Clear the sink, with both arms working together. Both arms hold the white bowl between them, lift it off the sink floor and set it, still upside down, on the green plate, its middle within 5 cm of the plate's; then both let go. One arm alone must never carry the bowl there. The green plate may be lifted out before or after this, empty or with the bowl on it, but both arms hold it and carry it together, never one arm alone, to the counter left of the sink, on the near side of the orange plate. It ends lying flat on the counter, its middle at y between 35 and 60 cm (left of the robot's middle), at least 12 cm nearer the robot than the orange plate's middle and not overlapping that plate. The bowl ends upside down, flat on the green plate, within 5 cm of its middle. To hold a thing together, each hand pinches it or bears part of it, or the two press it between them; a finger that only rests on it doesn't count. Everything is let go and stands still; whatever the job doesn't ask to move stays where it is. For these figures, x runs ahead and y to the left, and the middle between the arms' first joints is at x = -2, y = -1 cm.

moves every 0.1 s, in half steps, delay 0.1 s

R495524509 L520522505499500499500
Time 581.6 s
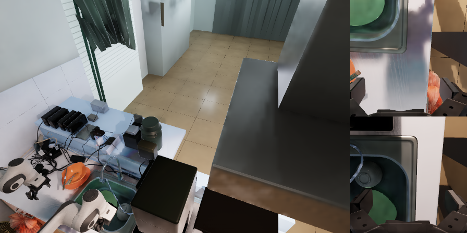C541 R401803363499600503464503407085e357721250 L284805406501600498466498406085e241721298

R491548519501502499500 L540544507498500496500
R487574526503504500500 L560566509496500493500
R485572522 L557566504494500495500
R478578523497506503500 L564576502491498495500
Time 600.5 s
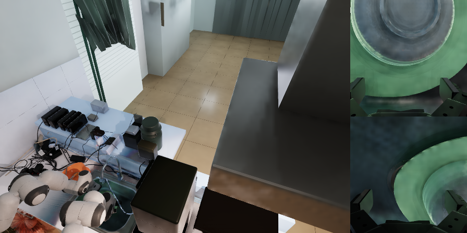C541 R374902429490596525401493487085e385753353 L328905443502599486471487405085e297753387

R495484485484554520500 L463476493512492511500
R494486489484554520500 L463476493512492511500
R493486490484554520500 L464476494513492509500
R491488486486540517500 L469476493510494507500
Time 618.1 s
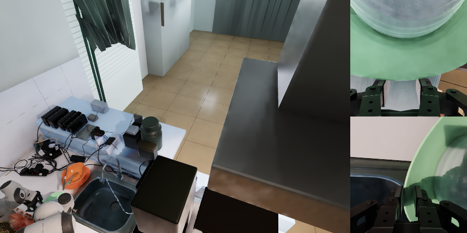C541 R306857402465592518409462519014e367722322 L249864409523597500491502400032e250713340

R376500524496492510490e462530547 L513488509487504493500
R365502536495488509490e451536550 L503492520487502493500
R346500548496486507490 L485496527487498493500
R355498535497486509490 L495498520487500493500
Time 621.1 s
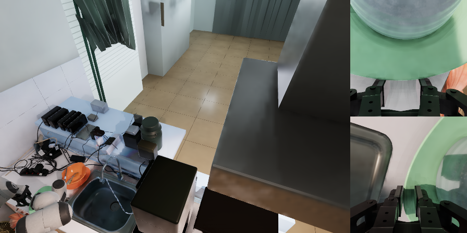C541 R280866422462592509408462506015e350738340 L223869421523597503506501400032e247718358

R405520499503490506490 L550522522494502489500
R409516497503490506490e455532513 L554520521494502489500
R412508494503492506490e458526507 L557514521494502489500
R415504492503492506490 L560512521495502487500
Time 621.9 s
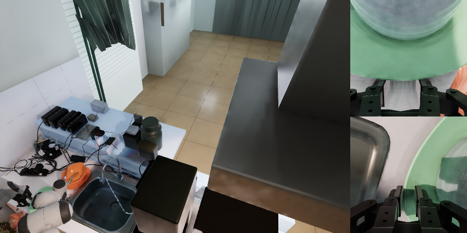C541 R278870424462592509408462504015e348742343 L221873423523597503509501400032e247720364

R416522484500494506490 L561522514493506490500
R416522484500494506490 L563520512493506490500
R416522484500494506490 L561518511494506489500
R417524483500494506490 L563514509494506489500
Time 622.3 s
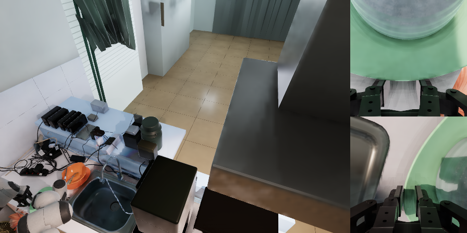C541 R278870425462592509408462504015e348742343 L221874423523597503509501400032e247721365

R417524483500494506490 L563514509494506489500
R417524483500494506490 L563512509491506489500
R417524483500494506490 L563512509491506489500
R417524483500494506490 L563512509491506489500
R433518487500494506519 L548510507494506492500
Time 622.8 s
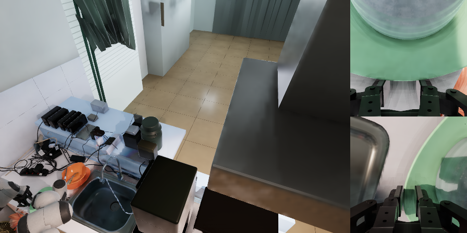C541 R278870425462592509408462504015e348742343 L221874423523597504509502400032e247721366

R449512488500496503519 L537508504496504493500
R466506490500496503519 L524506501497502494500
R484498493499500501510 L507502498497500497500
R506480503 L490492496
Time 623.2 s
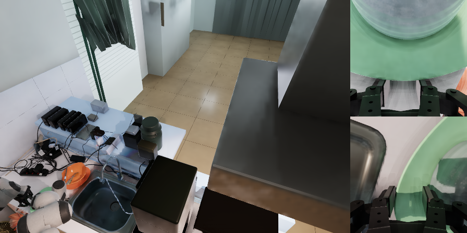C541 R276872423462592508408461503034e347742343 L222874423524597503508501400032e247721366

R519466506 L477482495499498501500
R530446506 L472462495
R537428502 L467442494
R544408491 L471420492
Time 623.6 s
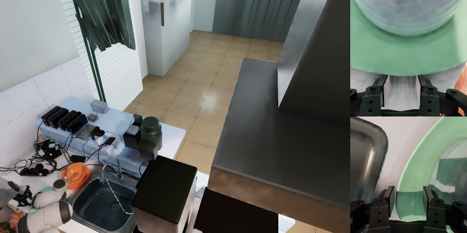C541 R278869425461592508408461503034e348741342 L221872423523597504508502400032e247720364

R549398477 L477406492
R555390461 L483396492
R561386450 L485392489
R567382440 L487390488
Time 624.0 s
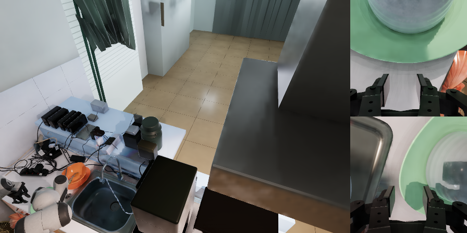C541 R283857425460591508408460503034e352734336 L218860424524597504507502400032e245716352

R571380435 L484388485
R555412444 L481420485497496503500
R538446456 L478452485496496504500
R522476468 L475482482495496506500
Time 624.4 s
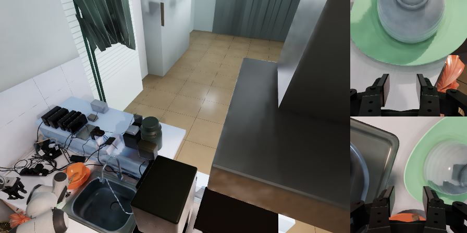C541 R291841420460591508408460503034e357724325 L219845425526596506507504400032e245713338

R511496477 L475500482492496509500
R507500484 L475506482490496507500
R507498490 L475506482492496509500
R506492497 L477504487493496507500
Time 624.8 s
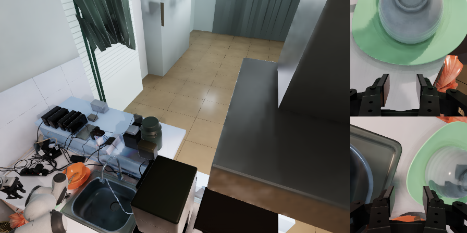C541 R292841417461592507408461503034e358722321 L218844423525597505508503400032e245713335

R506490500 L483502492495498506500
R503490500 L490500496
R500494500
hold
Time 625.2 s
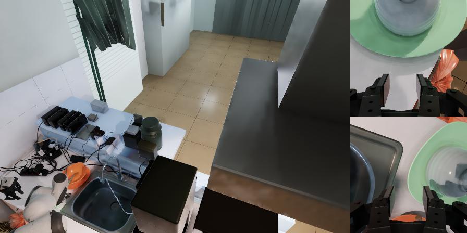C541 R293840417461592508408461503034e358722321 L216844422523597504509501400032e244713335

L502500504
L502500504
L502500504
hold
hold
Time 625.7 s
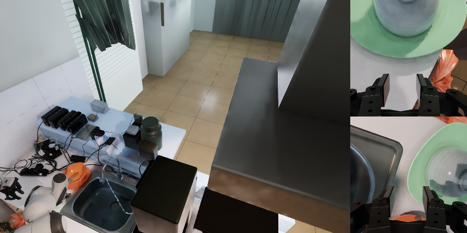C541 R293839416461592508408461503034e358722320 L216844422523597503509501400032e245713335

hold
hold
hold
hold
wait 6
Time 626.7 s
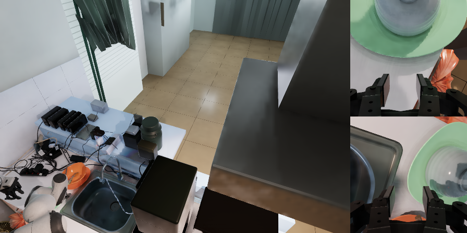C541 R293839416461592508408461504034e358722320 L216844422523597503509501400032e245713335

hold
hold
hold
hold
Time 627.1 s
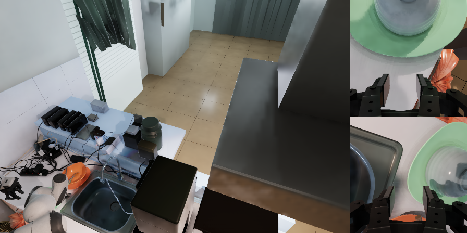C541 R293839416461592508408461504034e358722320 L216844422523597503509501400032e245713335

hold
hold
hold
hold
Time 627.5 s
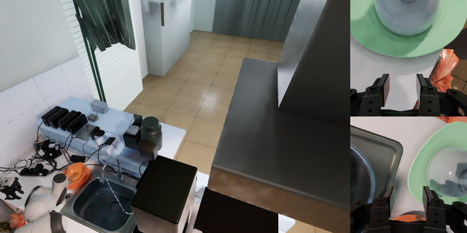C541 R293840416461592508408461504034e358722320 L216844422523597503509501400032e245713335

hold
hold
hold
hold
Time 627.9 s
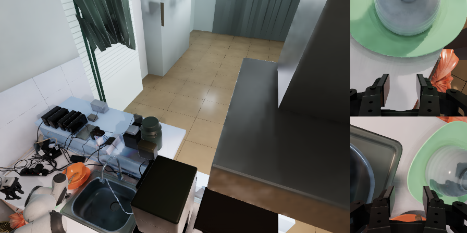C541 R293839417461592508408461504034e358722320 L216844422523597503509501400032e245713335

done
